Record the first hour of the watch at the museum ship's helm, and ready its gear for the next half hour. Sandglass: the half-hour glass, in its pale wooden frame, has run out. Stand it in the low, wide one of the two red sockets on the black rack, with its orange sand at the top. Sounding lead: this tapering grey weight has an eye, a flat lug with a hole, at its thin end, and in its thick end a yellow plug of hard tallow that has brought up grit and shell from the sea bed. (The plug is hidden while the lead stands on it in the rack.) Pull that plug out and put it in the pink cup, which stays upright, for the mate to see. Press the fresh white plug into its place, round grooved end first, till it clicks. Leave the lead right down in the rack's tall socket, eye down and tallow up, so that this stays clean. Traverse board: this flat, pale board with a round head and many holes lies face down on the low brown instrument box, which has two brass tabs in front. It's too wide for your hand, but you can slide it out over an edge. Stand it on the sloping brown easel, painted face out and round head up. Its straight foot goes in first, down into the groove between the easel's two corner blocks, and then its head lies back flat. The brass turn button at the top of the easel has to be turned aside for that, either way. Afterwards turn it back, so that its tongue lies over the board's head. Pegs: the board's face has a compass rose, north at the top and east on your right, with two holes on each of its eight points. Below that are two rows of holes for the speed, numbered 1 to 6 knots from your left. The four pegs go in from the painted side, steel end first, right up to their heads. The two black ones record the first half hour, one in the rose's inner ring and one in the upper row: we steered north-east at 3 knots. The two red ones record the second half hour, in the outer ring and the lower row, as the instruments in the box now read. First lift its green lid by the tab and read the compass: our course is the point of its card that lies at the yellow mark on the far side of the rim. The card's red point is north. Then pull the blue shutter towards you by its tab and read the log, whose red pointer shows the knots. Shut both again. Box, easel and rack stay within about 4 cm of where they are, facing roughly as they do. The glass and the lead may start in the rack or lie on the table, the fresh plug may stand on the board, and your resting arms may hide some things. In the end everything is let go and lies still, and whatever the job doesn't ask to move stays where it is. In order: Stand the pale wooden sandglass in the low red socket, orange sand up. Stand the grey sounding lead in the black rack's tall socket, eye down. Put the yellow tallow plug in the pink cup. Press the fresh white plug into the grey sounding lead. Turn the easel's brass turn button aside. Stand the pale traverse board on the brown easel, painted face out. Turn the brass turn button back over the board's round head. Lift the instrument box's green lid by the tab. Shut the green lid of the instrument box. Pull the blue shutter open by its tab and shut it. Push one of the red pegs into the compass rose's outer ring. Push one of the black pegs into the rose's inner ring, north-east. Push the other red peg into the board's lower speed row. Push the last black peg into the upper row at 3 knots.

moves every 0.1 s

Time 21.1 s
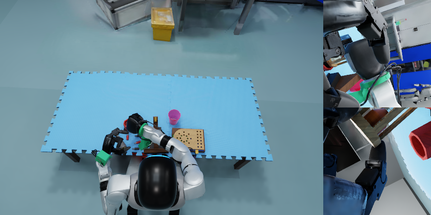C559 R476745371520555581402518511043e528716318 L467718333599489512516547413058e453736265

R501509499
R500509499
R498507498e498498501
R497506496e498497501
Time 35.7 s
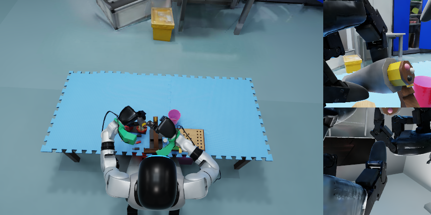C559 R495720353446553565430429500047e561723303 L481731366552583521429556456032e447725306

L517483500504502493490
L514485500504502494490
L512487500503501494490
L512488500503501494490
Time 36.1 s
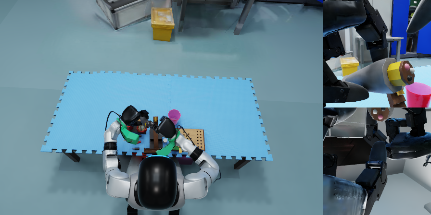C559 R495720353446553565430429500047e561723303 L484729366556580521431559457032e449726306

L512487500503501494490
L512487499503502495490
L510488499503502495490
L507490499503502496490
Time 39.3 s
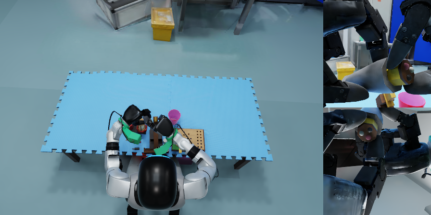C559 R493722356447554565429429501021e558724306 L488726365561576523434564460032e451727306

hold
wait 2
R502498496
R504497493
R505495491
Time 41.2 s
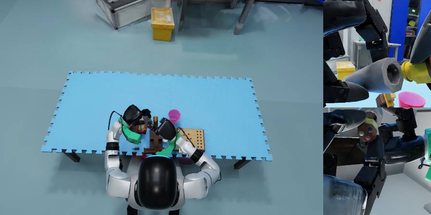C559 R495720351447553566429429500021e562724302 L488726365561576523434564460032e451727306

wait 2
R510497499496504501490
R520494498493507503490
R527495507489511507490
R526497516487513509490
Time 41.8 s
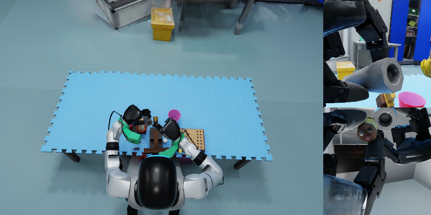C559 R502719351451557566433427513021e565724298 L488726365561576523434564460032e451727306

R522504524485515509490
R520509527484516508490
R515513527484516508490
R512514526484516508490
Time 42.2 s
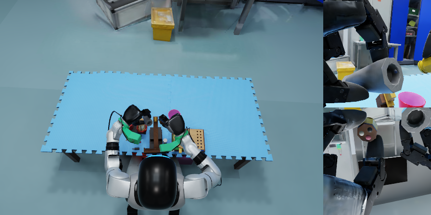C559 R508721359456563564443425535021e564725298 L488726365561576523434564460032e451727306

R510515525483516508490
R510514525483516508490
R510514524484516508490
R510514523484515508490
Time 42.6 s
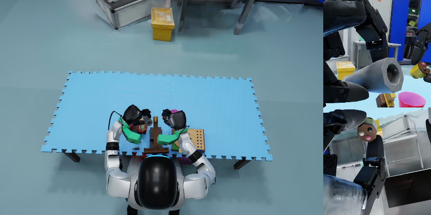C559 R512727368461572558462430561021e558728300 L488726365561576523434564460032e451727306

R510514523484515508490
R510513522484515507490
R511513521483515507490
R511513520484515507490
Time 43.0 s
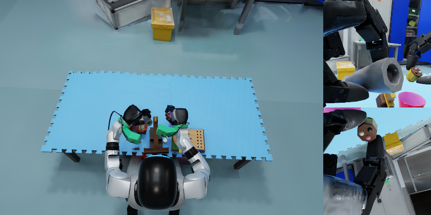C559 R516731375463579550482441579021e552728304 L488726365561576523434564460032e451727306

R511512519484515508490
R510512518484515508490
R511511516484515508490
R512511515484515508490
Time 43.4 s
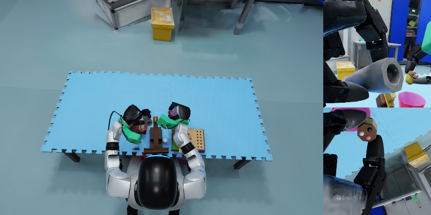C559 R520735381463583541503457590021e547727308 L488726365561576523434564460032e451727306

R512511513484515507490
R511510512484514507490
R509510511484514507490
R508510510484514507490
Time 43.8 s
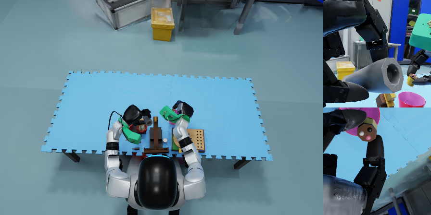C559 R524739385460586531524477594021e543723313 L488726365561576523434564460032e451727306

R508510508484515506490
R508509506485514505490
R505506503490509503490
R502506502494505501490
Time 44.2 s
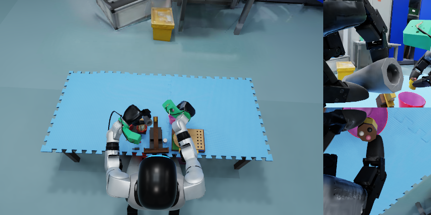C559 R527742387458587524539494592021e539718317 L488726365561576523434564460032e451727306

R499505502497502500490
R498504503498502500490
R498503503499501499490
R497502503499501499490
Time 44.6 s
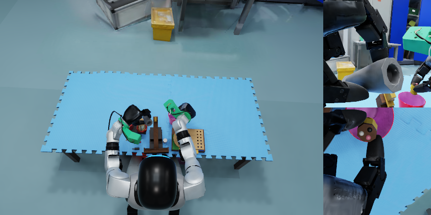C559 R529746386456587521544501590021e538717318 L488726365561576523434564460032e451727306

R496499504
R496496504502498498490
R496494503503497497490
R495493503503497497490
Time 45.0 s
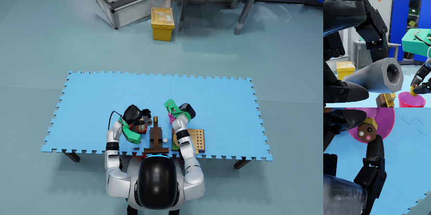C559 R529747387455587520546503589021e537717318 L488726365561576523434564460032e451727306

R496494503503498497490
R497495503502498497490
R497495502502498497490
R498496502
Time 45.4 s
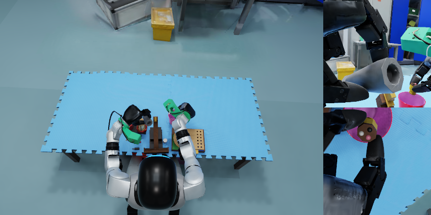C559 R528746387456588521545501589021e537717319 L488726365561576523434564460032e451727306

R499497501
R500498501
hold
hold
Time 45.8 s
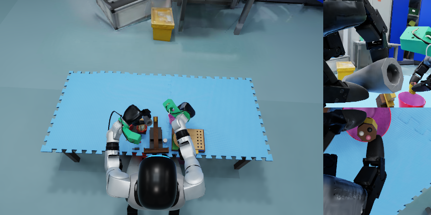C559 R528745387457588521544500590021e537716319 L488726365561576523434564460032e451727306

hold
R499506500
R499512500
R500512500
R501513500
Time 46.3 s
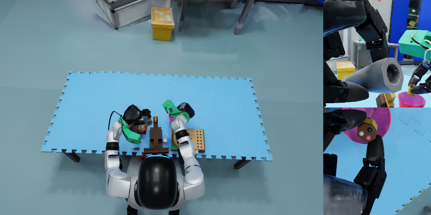C559 R528747388458588522543498590021e536717319 L488726365561576523434564460032e451727306

R500513499
R499513499
R499511499
R499511499
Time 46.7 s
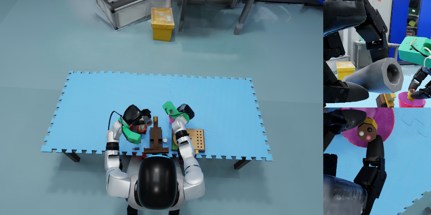C559 R528751388459588522544498590021e536716319 L488726365561576523434564460032e451727306

R499508499
R499509499
R498509499
R498508499
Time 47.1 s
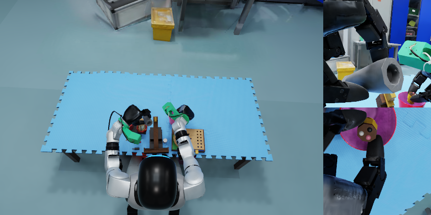C559 R528753388459588522543498590021e535716319 L488726365561576523434564460032e451727306

R498505499
R499502499
hold
hold
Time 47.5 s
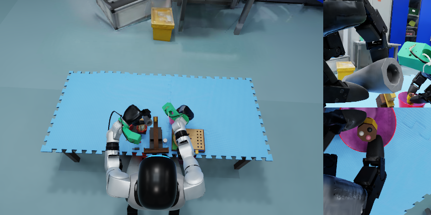C559 R528754388458588522543498590021e535716319 L488726365561576523434564460032e451727306

R500502499
R500502499
R500502499
hold
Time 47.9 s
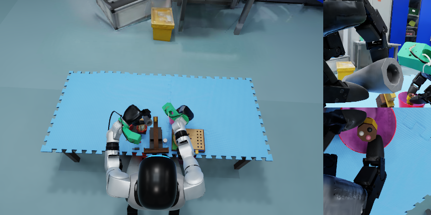C559 R527754388457588522544499590021e535716319 L488726365561576523434564460032e451727306

hold
R501501500500500500514
R501501500500500500513
R500500500500500500511
R500499500500500500507
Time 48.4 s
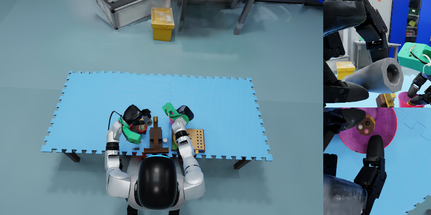C559 R528754387458588521544499590023e535716319 L488726365561576523434564460032e451727306

R500499500500500500506
R500500500500500500506
R500500500500500500505
R500500500500500500505
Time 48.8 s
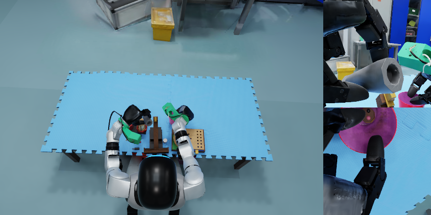C559 R528754387458588522544499590024e535716319 L488726365561576523434564460032e451727306

R500500500500500500505
R500500500500500500505
R500494500500500500505
R500488500500500500505
R501482500500500500505 L494501503496494495490
R503479500500500499505 L487502506493489490490
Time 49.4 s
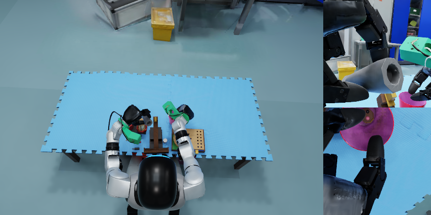C559 R527750387456587521544501590024e536717318 L487726366562575523437565457032e451728305

R506477499501499500505 L482502509490485485490
R508476497501498501505 L481502509490484484490
R506483498501499500505 L481502509490484484490
R503491499501500499505 L481502508490484484490
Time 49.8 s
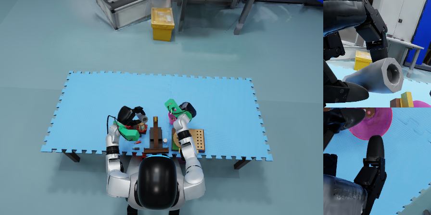C559 R529744386454587520542501591024e539717318 L480728369569567527459567438032e453730302

R501498500500500499505 L480502509490484484490
R501498501501500499505 L480503508490484484490
R502498501501500499505 L480505508490484484490
R502498501501500499505 L481507507490484484490
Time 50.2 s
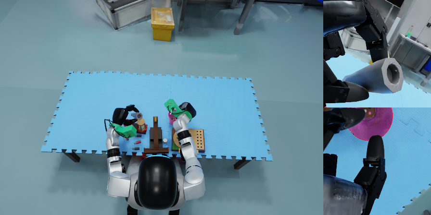C559 R529744386455587520542501591024e539717318 L473729373575557534485564425032e455732300

R501498501501500499505 L483509505490485484490
L485509504490486484490
L487509504490487483490
L488508504490487483490
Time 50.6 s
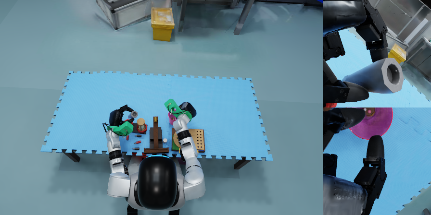C559 R529744386455587521542500591024e539717318 L467732374579546541512554417032e459734298

L489508503490487483490
L489507502490487483490
L488507502490487483490
L488507503490487483490
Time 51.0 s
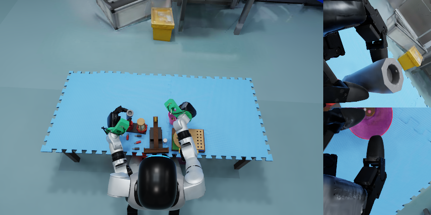C559 R529744386455587521542500591025e539717318 L462735376579535550536538415032e463735298

L488507503490487484490
L490506503491488484490
L495503502495493490490
L500504501497497495490
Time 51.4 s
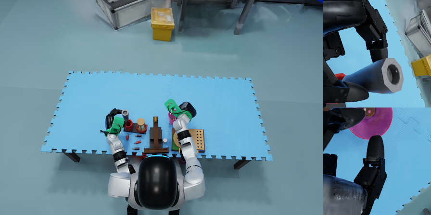C559 R529744386455587521542500591025e539717318 L457737376577527558554522419032e466735298

L503505501
L505507502499500499490
L506508502
L505507501500501499490
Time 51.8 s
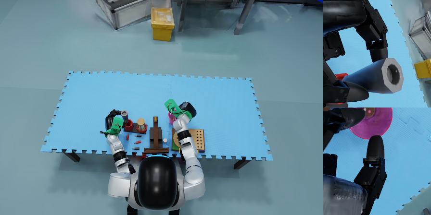C559 R529744386455587521542500591025e539717318 L456740376576526560557520420032e466735298

L505507501
L505504501
L506503501
L505500500
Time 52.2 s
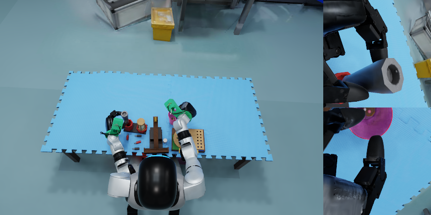C559 R529744386455587521542500591025e539717318 L456742376576525560557519420032e466735298

L506499500
L506499500
L505499500
L505499501
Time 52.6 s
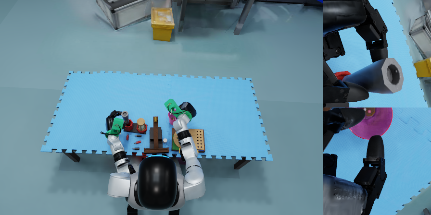C559 R529744386455587521542500591025e539717318 L457741376576525560557519420032e466735298

L504499501
hold
hold
hold
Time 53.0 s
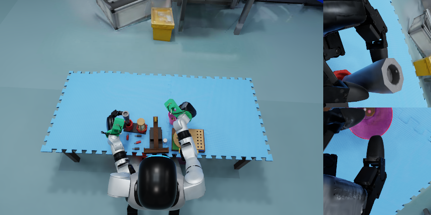C559 R529744386455587521542500591025e539717318 L457741377577525559555520419032e466735298

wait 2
L500505500499499499490
L500509500
L500512500
L500514500
L498513500
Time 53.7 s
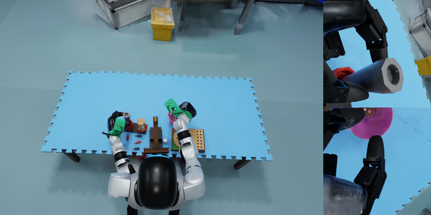C559 R529744386455587521542500591025e539717318 L458745377577526558555519419032e466735298

L498511500
L498510499
L498510499
L497511499
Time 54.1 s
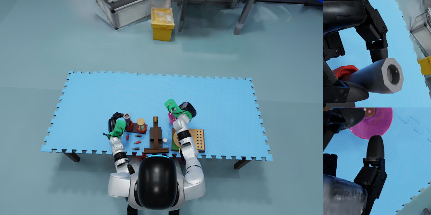C559 R529744386455587521542500591025e539717318 L458748377577527558555519419032e465735298

L497513500
L497513500
L498511500
L498508501
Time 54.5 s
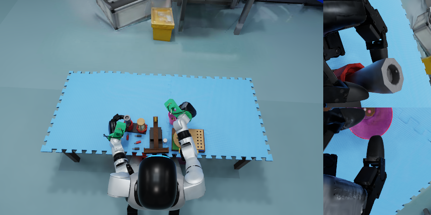C559 R529744386455587521542500591025e539717318 L458753376577527558555519419032e463735299

L498507501
L498507501
L498506500
L498505500
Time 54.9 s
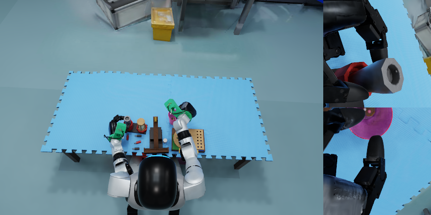C559 R529744386455587521542500591025e539717318 L458755376577527558555520419032e462734300

L498503500
L498502500
hold
hold
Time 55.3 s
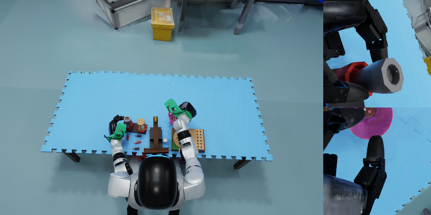C559 R529744386455587521542500591025e539717318 L458755377577527558555520419032e462734300

hold
hold
hold
hold
L500500500500499500524
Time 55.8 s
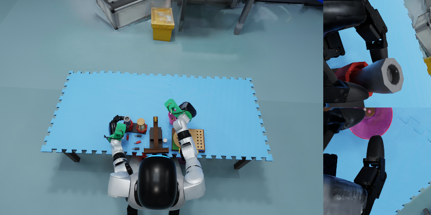C559 R529744386455587521542500591025e539717318 L458756377577526559556519419032e462734300

L500500500500499500524
L500500500500500500520
L500501500500500500513
L501501500500500500509
